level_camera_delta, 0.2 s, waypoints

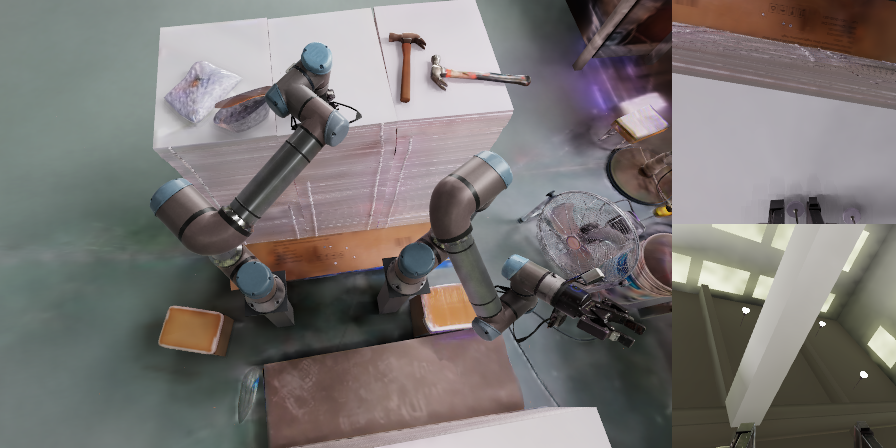R 682 892 92, 59 -47 -66, 81 38 45, 62. L -75 983 807, -10 95 29, -95 -1 -30, 16. Camera 2097, 0 92 38, 100 0 0

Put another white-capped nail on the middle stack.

R500500500500500500499 L501487498500500500507
